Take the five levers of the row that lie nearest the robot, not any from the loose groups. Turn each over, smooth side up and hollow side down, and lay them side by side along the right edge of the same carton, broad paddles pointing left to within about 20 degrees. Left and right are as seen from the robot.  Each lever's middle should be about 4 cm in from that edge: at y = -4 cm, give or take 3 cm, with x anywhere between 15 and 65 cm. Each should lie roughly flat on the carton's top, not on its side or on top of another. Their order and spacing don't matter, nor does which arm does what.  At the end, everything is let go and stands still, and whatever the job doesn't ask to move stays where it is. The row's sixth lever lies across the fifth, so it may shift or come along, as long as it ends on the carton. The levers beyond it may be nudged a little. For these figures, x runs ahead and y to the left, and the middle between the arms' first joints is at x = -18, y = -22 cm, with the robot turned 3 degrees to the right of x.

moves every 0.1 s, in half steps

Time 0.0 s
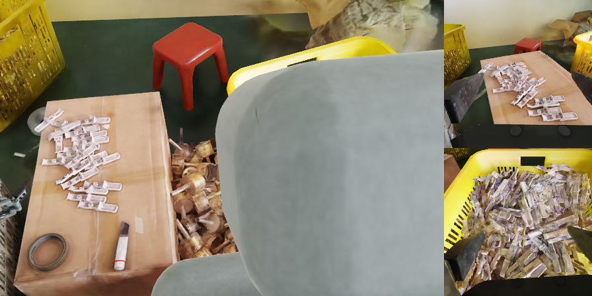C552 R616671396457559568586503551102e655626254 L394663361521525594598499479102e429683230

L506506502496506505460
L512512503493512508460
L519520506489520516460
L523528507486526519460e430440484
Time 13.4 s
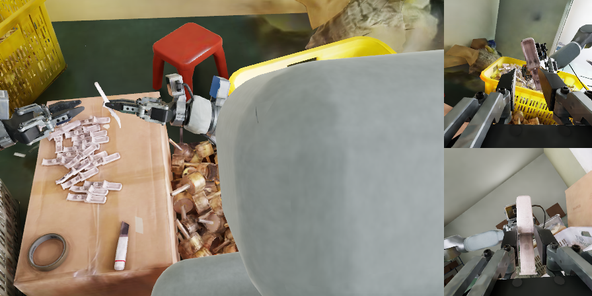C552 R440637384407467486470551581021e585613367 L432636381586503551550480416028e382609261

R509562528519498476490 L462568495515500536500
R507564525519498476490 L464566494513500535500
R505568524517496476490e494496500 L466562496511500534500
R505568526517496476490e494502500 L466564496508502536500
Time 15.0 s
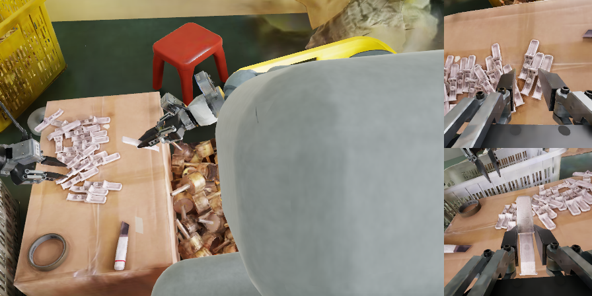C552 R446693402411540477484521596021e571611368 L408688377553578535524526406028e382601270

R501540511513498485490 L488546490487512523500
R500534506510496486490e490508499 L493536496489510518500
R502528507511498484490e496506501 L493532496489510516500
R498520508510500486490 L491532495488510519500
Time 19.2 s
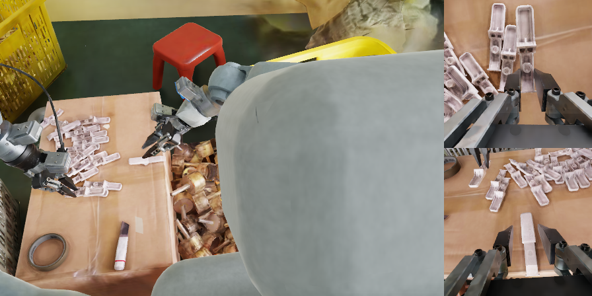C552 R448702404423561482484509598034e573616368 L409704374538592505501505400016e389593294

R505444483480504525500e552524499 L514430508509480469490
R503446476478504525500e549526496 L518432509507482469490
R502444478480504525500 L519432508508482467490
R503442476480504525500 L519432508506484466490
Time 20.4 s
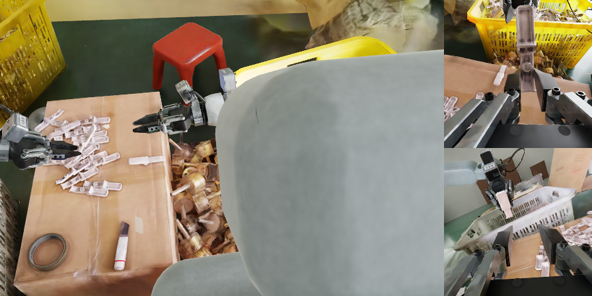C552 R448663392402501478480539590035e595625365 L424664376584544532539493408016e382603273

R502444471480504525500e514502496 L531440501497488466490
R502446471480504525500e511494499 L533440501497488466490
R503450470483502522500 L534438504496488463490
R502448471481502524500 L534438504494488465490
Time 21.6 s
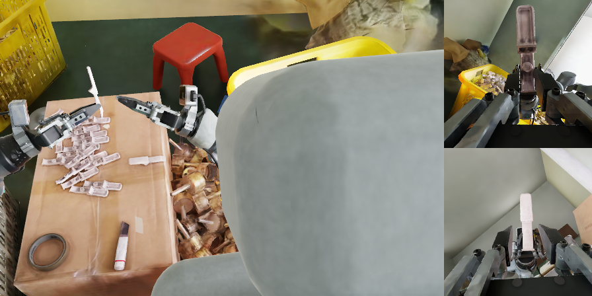C552 R447631383417445498461556573035e592633364 L443632379583487555541447426016e382613255

R498508493 L512498495497500495490
R501506498
R500506500
R500506500
R501506498
R501506498
R501506498
R501506498
R501506498
R501506498
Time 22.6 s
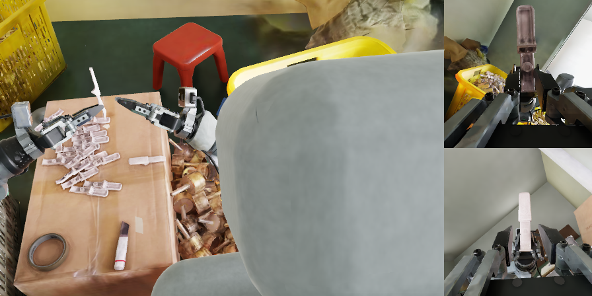C552 R446632382417444498461556573035e591634364 L444632379583487555540446426016e382613255

R501504498
hold
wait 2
R481486501
R464472502
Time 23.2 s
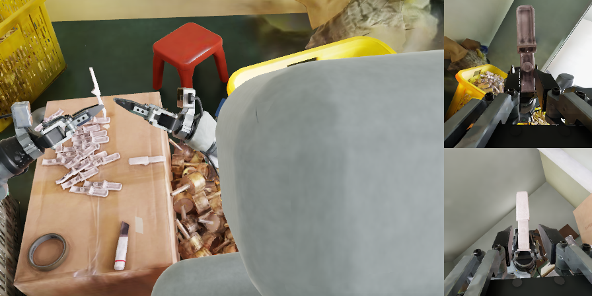C552 R444631382417445499461557572035e590633364 L444632379583487555540446426016e382613255

R459464498498500499500
R466466503e467460513
R475476499e471460512
R479486494
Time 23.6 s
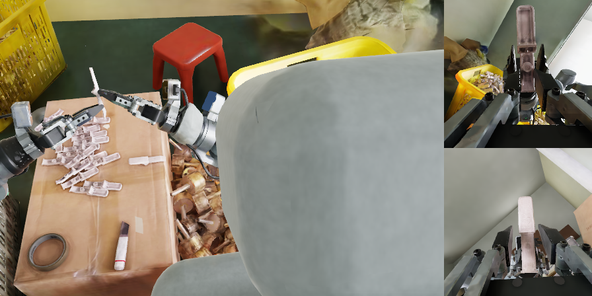C552 R438626382417445499461558572035e585628366 L444632379583487555540446426016e382613255

R489494501501500498465
R496496501500500500465
R500498500500500500476
R499498498500500500479
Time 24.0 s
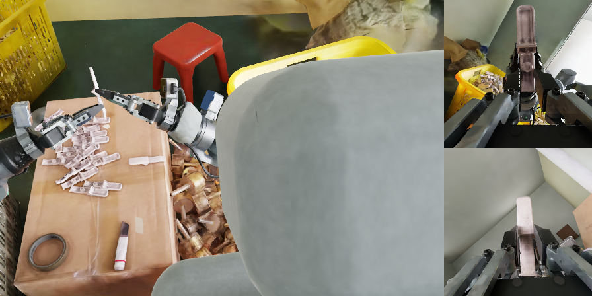C552 R437625383416445500461558572021e584628366 L444632379583487555540446426016e382613255

R498498499500500500479
R501498498500500500479
L500500500500500500514
L500500500500500500512
L500500500500500500510
hold
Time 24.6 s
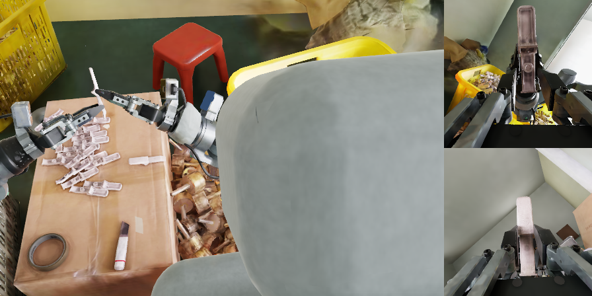C552 R437625382416445500461558572021e584627366 L444632378583487555540446426027e382613255

hold
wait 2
R502500501503500497490 L493502496503500503500
R506504502504498493490 L486502492507500506500
R508512502510496486490 L476514491513502518500
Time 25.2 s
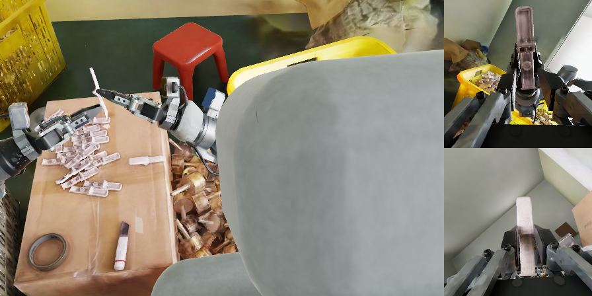C552 R438626382414448497463558573021e585625367 L442633377584488554542451424027e382614255

R508520502516496480490e511442505 L471526494521504527500
R508528507519496476490e507438504 L462540501522502531500
R508538507519496476490 L459554505520502533500
R509550513517496476490 L457560504518502532500
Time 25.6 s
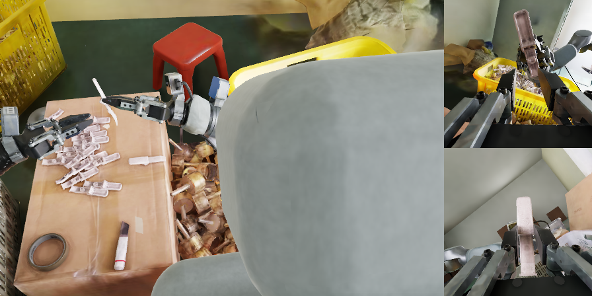C552 R440634383408464489469553579021e587615367 L436641377586499550548475416027e382611258

R510556515517496476490 L458562507515500534500
R509562519517498476490 L458562507513500535500
R509568519517498476490 L461558505512502537500
R508570517517496476490 L463558506510502536500
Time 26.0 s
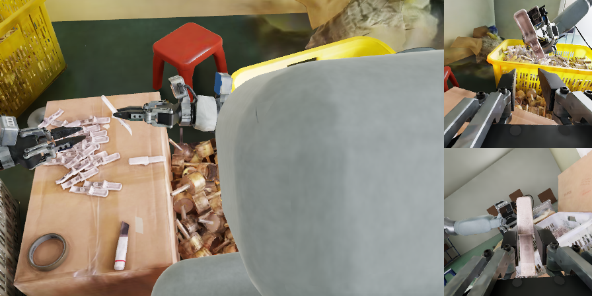C552 R442647386403482483476548584021e586610367 L428653378585516550551497414027e382610261

R506570516517494476490e491498502 L464556508508502536500
R505570518519496478490e491502502 L464558508506502537500
R505566520516498480490 L464556508506502537500
R502572513517496476490 L466556509503504538500
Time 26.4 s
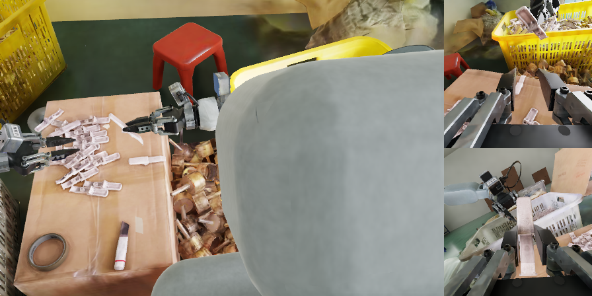C552 R444663389402501478480540589021e584609367 L420666379579537549547515413027e382608263

R504570516517496476490 L467556507500506537500
R503568518517496476490e485502502 L469554508498506537500
R504570516517494476490e487508502 L469558508495506538500
R502564515516496480490 L471558506494508536500
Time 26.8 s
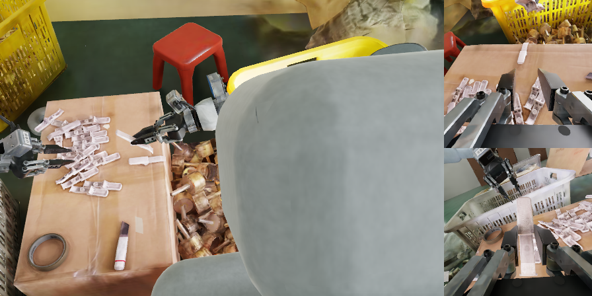C552 R446678392405521476483532593021e580608368 L414677381568558545537526411027e382605267

R500568513517496478490 L473558507492510535500
R503572511517496476490 L472562504488512534500
R502566513519496478490e481508501 L476562503486512533500
R502540507510498486490e498516501 L483542501492506521500
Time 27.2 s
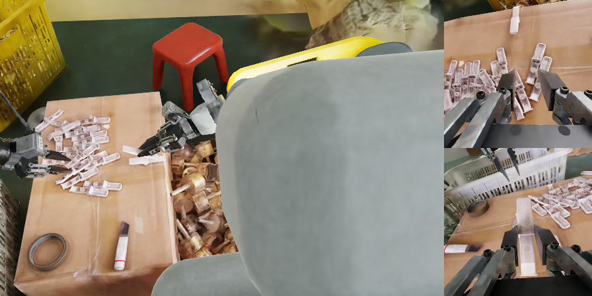C552 R447692394411538477484522596021e575607368 L409688383556575535523527406027e383600276

R496530505508498488490 L488534499491508518500
R498538506513496485490 L483542495487512523500
R497532503510496486490 L490534499490510520500
R501528504510498486490e496506501 L488532497489510518500
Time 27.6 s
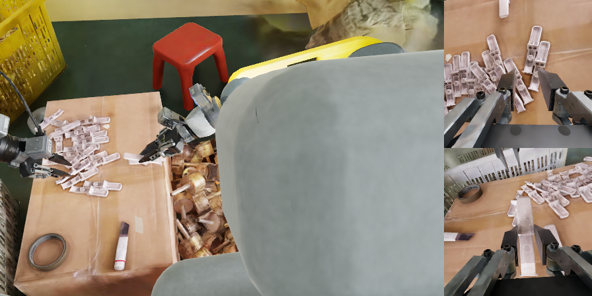C552 R448699395416549478484517597021e573607368 L407694383547584526512523404027e385597283

R500526506513498485490e502508501 L489530495486512519500
R496516501507498490490 L492524498489512518500
R495512496504498493490 L493518496492506512500
R496512499507498492490 L492518493490506512500
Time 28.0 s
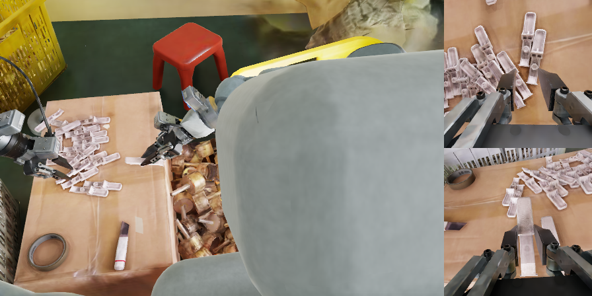C552 R448703396420557480484512598021e572607368 L406698383539590518503518402027e388594291

R499512502510498488490e498498499 L493518494487512515500
R499512498510496486490e498500499 L495516496487514517500
R493504496507498492490 L495514496490510512500
R495508496510498486490 L491514495487514515500
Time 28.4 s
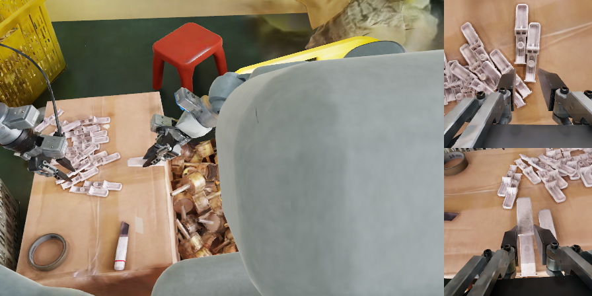C552 R449705397426565483484507598021e571606368 L406700382531595507493510401027e391591298

R497508497516494480490 L490516493481522522500
R497504495510494486490e492494500 L496508499489514516500
R497500497e506510502 L496506499496502505500
R496498499 L493506494
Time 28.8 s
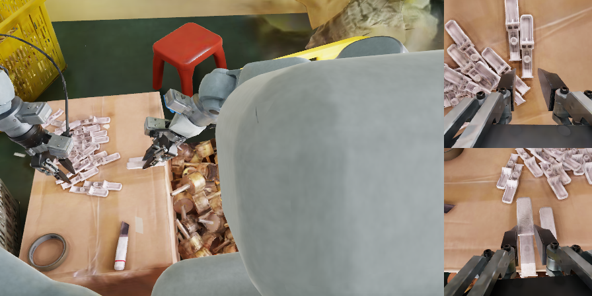C552 R449706397432572485482502598021e569604368 L405701382524597500484503401027e395590305

L497502497
L497502497
L497502497
L495502496
L495502496
L497502497
L497502497
L497502497
L497502497
L497502497
R501512498 L497520497
R501522498 L501536496
R499526498 L502546494
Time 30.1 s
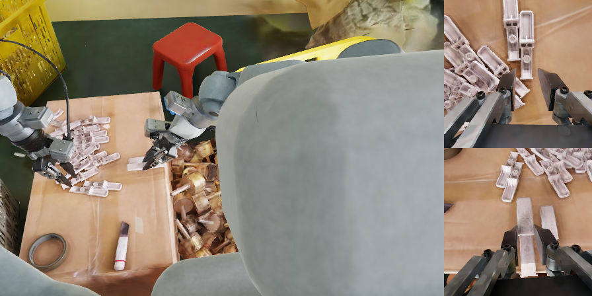C552 R449708396432571485482503598021e569607368 L405705382524597499485503401027e395591306

R500526500e512538503 L504546495
R501522502e516540503 L503538497
R498514501499504504490 L501528496
R498508501 L500518500
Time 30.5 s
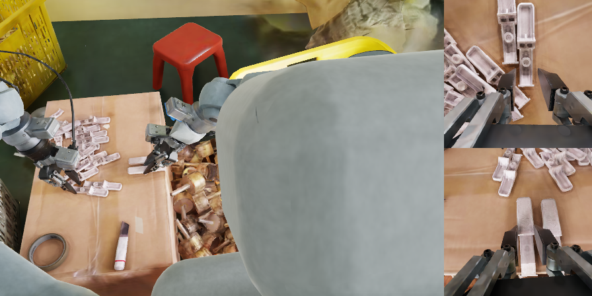C552 R449713397431571486483502598021e570612368 L406712381524597499485503401027e395594308

R501506498 L500514500
R501502498500498500514 L500508500500502500473
R500500500500500500507 L500502500500502500473
R499500502500500500505e504508499 L499500502499500502484
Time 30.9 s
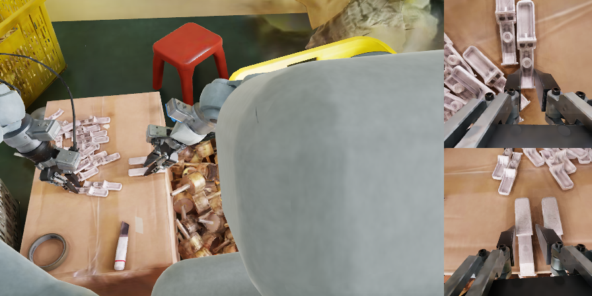C552 R449713397431571486482502598028e570613368 L406713381524597499485503401016e395594308

Re504508499 L499500502499500502485
L499500502500500500485
L498502499
R504488501497502503500 L500490500501498496490
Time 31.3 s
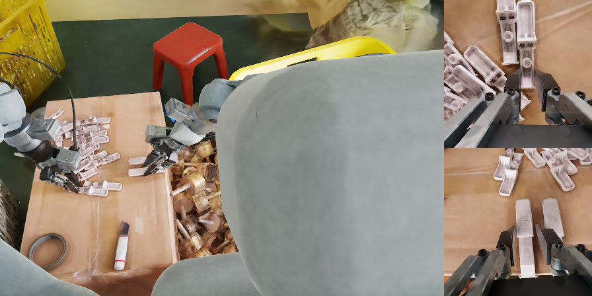C552 R449713397431571486482503598028e571614368 L406713381524597499485502401016e395594308

R504474499496502507500 L502480499502496494490
R503454497489502516508 L506456502505488483490
R500438494483504524508 L513436504506482473490
R503436497482506526506 L510432503506480471490
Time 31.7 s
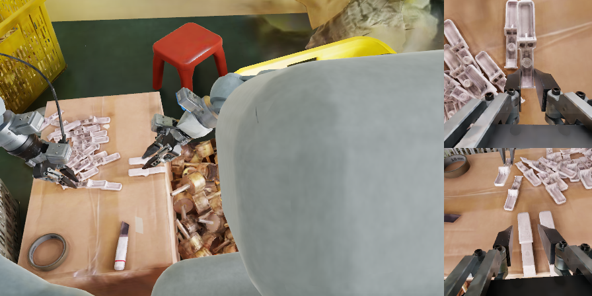C552 R449703396422560482484509598034e578615368 L408704381538592504496506400016e392594302

R503440488482504526500 L512432503507480469490
R500440485482504526500 L516434501505480468490
R502440486480504525500 L516434501505482468490
R502440486480504525500 L520434502505482468490
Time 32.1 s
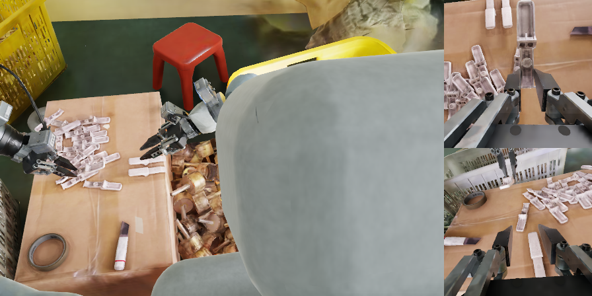C552 R449690394412542478485520597035e587618367 L412691380558580513512508401016e387597292

R502440486482504526500 L518436501503482468490
R503438484482504526500 L523436498501484467490
R501438484482504526500 L523438498501484467490
R501440484482504526500 L524438497501484467490
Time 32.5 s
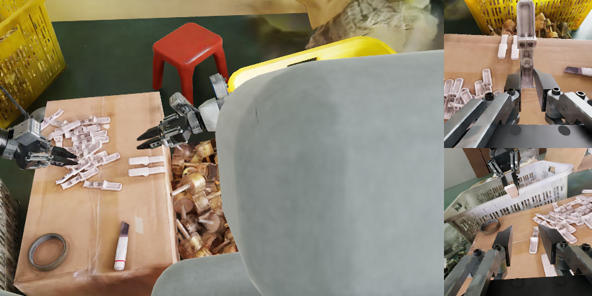C552 R449677391405522477484530594035e593623365 L417678380574564523526504404016e385600285

R501440484480504525500e516502496 L528438496500486465490
R501440484480504525500e513496498 L531438494500486465490
R503446484483502522500 L531442494497486466490
R503444484483504524500 L533440493495488465490e494508469
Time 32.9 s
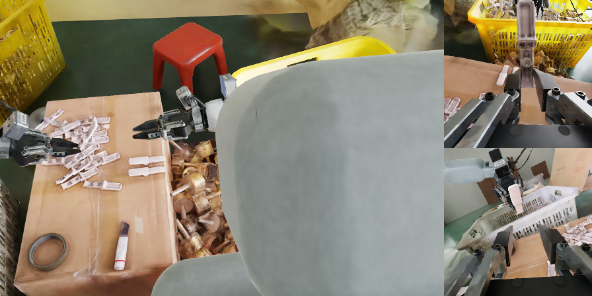C552 R449664388402501478480539590035e596624364 L423665379585543531537494407016e383603277

R501440484482504526500 L535440494497488466490
R499440481482504526500e507500498 L534444491495488467490
R501440484482504526500e502492501 L534446491494488465490
R500446479483502522500 L539442495494488465490
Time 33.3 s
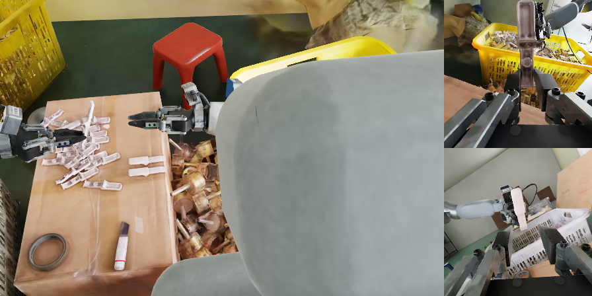C552 R448651386404480483475547585035e598626364 L430653378590522538543480412016e382606270

R497444480483502522500 L539442495493488467490
R498446485480504525500 L541440495493490467490
R498448487480504525500e487504502 L543440496491490466490
R496458486482504526500e477498506 L541450495489488466490
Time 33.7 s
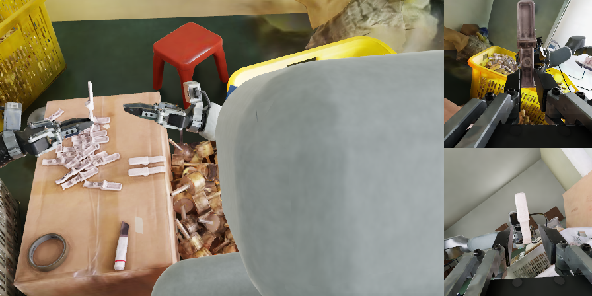C552 R448638384409460491469553579035e597630363 L437641378588502547544462418016e382610262

R490466483485502523500 L541452495489488466490
R491474487481502524500 L538462497489490468490
R494476492480504525500 L536468498489490468490
R494488492489502516500e476506503 L522486496493494481490
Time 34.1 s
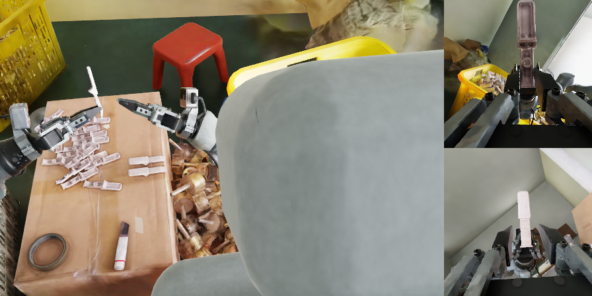C552 R447632383417445499462556573035e593636363 L443633378583486554540447426016e382613255

R497496495e485484508 L512502493
R497500497
hold
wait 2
R479486500
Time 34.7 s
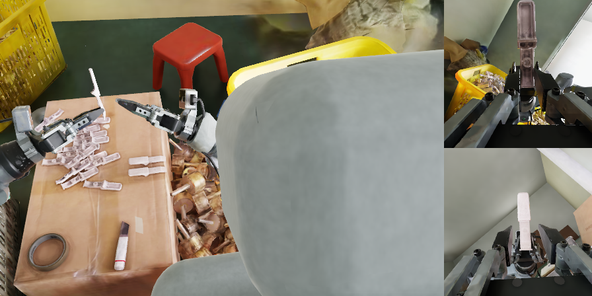C552 R446632382417444499461556573035e591634364 L444634377583486555540446426016e382614255

R460472501
R459466498e463466514
R466470501e467462513
R474484497
